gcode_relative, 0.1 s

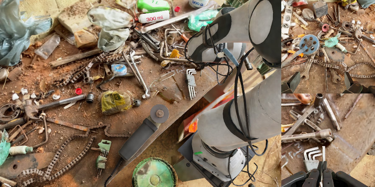R 262 -568 81, 3 -1 -100, -83 -56 -2, 6. L 345 384 396, 46 0 -89, 4 -100 2, 89. Camera 69 9 970, 30 -28 -91, -68 -73 0

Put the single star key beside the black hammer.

T1 G91 G1 X-2.9 Y-13.8 Z0.3 A-0.2 B-0.2 C-2.6 S0.5
T2 G91 G1 X0.0 Y0.0 Z0.0 A0.0 B0.0 C0.0 S88.9
